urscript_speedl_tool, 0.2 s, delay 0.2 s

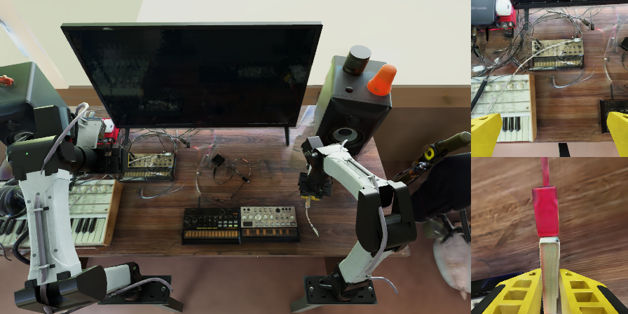R 251 885 397, 0 100 -3, 97 -1 -24, 14. L -351 628 381, 0 87 49, 100 0 -1, 94. Camera 936, 0 85 53, 100 0 0

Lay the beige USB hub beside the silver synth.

speedl(in_tool([0.000, 0.008, 0.035, 0.01, 0.01, -0.08]), a=5) # right
rq_move(255) # right
speedl(in_tool([0.000, 0.000, 0.000, 0.00, 0.00, 0.00]), a=5) # left
rq_move(0) # left
